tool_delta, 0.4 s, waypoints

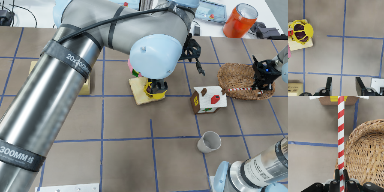R 667 781 556, -1 100 0, -15 0 99, 8. L 100 520 346, 0 100 -1, 15 -1 -99, 40. Camera 954, 12 86 50, 99 -14 0

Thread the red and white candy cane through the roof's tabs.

R506500500500500500492 L500500500500500500499
